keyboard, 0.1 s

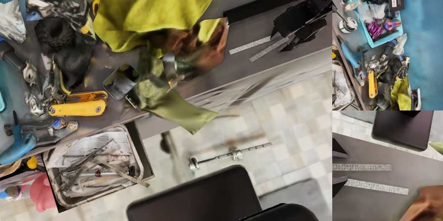R 298 883 324, -29 94 -19, -53 0 85, 29. L -375 649 -110, 1 58 81, 100 2 -3, 107. Camera 899, 0 99 16, 100 0 0

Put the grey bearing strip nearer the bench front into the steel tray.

R> x5
